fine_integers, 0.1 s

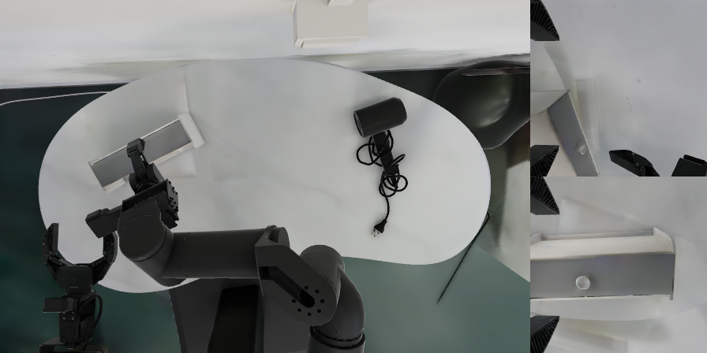R 474 73 168, 28 17 -94, 90 28 32, 105. L 374 235 207, 96 -12 -25, -13 -99 -4, 108. Camera 570 -206 1166, -16 3 -99, -12 -99 -1
47440,7341,16752,17500,24055,4691,10529,37440,23535,20704,24390,-2009,18906,10800

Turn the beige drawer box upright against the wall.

47479,8489,16937,17051,24332,4786,10526,37440,23535,20704,24390,-2009,18906,10800
